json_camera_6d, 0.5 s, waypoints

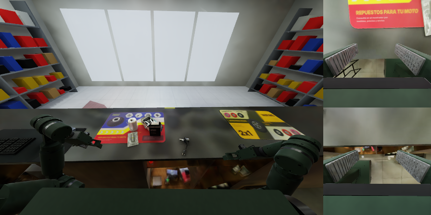R 428 313 557, -3 58 81, 100 1 2, 85. L -452 265 606, -4 62 79, 100 2 3, 85. Base. Camera 661, 1 -81 -59
{"right": {"position": [0.428, 0.313, 0.557], "rotation": [-0.002, -0.811, 0.584, 1.000, 0.013, 0.022], "gripper": 0.085}, "left": {"position": [-0.452, 0.265, 0.606], "rotation": [-0.003, -0.788, 0.616, 0.999, 0.021, 0.031], "gripper": 0.085}, "base": [0.000, 0.000, 0.000]}

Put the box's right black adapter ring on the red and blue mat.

{"right": {"position": [0.429, 0.313, 0.557], "rotation": [-0.002, -0.812, 0.584, 1.000, 0.013, 0.022], "gripper": 0.085}, "left": {"position": [-0.452, 0.264, 0.607], "rotation": [-0.003, -0.788, 0.616, 0.999, 0.021, 0.031], "gripper": 0.085}, "base": [0.021, -0.014, 0.000]}
